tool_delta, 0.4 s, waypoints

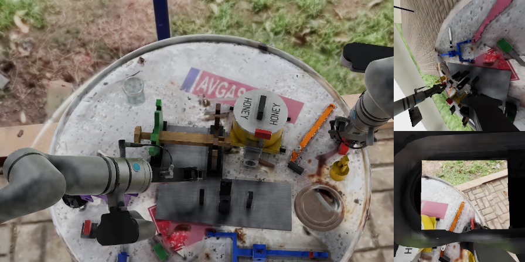R 296 832 474, 5 97 25, 98 1 -21, 22. L 7 792 375, 70 64 31, -71 66 23, 0. Camera 846, 0 86 51, 100 0 0

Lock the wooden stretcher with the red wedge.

R500499500500500499478 L500500500500500500501
